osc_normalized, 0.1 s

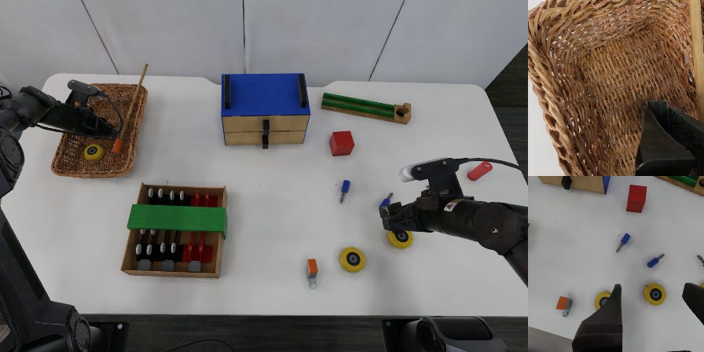R 226 -284 183, 47 13 -87, 25 -97 0, 75. L 514 403 42, 40 -21 -89, -38 -93 5, 19. Camera 0 10 733, 47 -4 -88, -2 -100 3

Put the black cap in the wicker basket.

[0.000, 0.000, 0.000, 0.000, 0.000, 0.000, -0.52, 0.000, 0.000, 0.000, 0.000, 0.000, 0.000, 0.35]
